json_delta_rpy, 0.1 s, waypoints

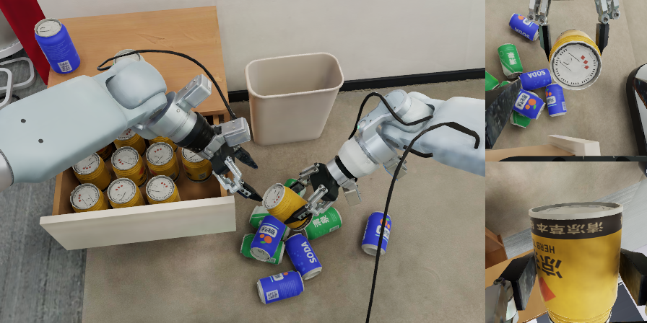R 432 -150 377, -17 76 -63, -93 9 37, 65. L 465 -98 447, -33 -64 -69, -93 9 36, 95. Camera 86 1 1193, 50 -9 -86, -17 -98 0

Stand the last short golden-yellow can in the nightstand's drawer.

{"right": {"position": {"x": 1.5, "y": -0.5, "z": 0.2}, "rotation": {"roll": 0.0, "pitch": -0.1, "yaw": 0.0}, "grip": 0.23}, "left": {"position": {"x": -0.9, "y": -4.9, "z": -5.0}, "rotation": {"roll": 0.4, "pitch": -0.1, "yaw": -0.6}}}
